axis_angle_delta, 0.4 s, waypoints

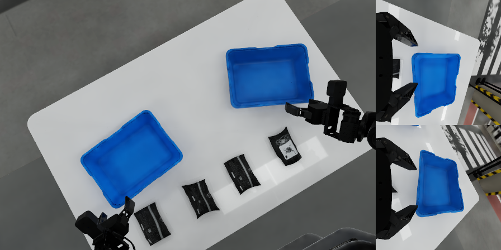R 390 -349 118, 60 6 -80, -30 -91 -29, 99. L 386 381 115, 54 -15 -83, 9 -97 23, 100. Camera 365 109 1167, 13 -7 -99, -48 -87 0

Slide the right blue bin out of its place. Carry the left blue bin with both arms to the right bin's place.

right position: 3.0 -10.4 -0.1; rotation: 0.51 -0.32 -0.80 7.7; gripper: 10.0
left position: 4.6 2.9 0.1; rotation: -0.81 -0.40 0.43 8.7
